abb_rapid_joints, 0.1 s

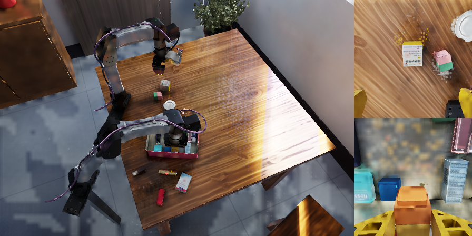R joints 36 133 120 -75 -7 -63, 360 53 84, -5 12 -99, 99 16 -3, 31. L joints 47 91 82 -78 4 47, 204 433 173, 9 0 -100, 0 -100 0, 92. Camera 495 -430 1084, -14 53 -84, 97 24 -1
T_ROB_R: MoveAbsJ [35.6,132.7,119.6,-75.3,-7.1,-63.5], vmax, fine, tool0;
T_ROB_R: g_MoveTo 30.7;
T_ROB_L: MoveAbsJ [47.2,90.7,82.1,-78.1,3.9,47.1], vmax, fine, tool0;
T_ROB_L: g_MoveTo 92.5;

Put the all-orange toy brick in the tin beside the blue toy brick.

T_ROB_R: MoveAbsJ [35.9,132.6,113.5,-67.5,-4.8,-63.3], vmax, fine, tool0;
T_ROB_R: g_MoveTo 25.3;
T_ROB_L: g_MoveTo 92.7;
